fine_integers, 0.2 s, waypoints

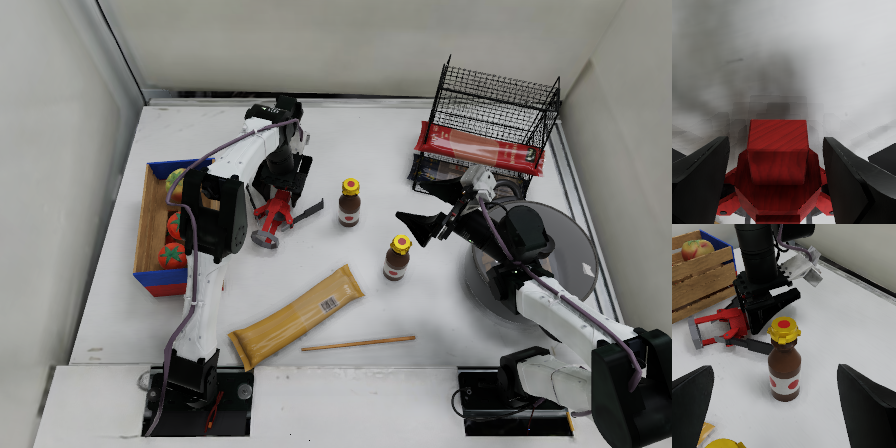R 303 -107 230, 60 80 9, 80 -60 -1, 80. L 434 169 33, 8 -3 -100, -27 -96 0, 62. Camera -155 46 951, 49 -1 -87, 0 -100 1
30309,-10662,23000,-15741,-7811,-17244,7960,43413,16897,3329,30945,-4181,1367,6167

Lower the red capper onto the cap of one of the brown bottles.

30303,-10662,22959,-15912,-7867,-17210,7976,43522,17042,3093,30972,-4146,1265,6200
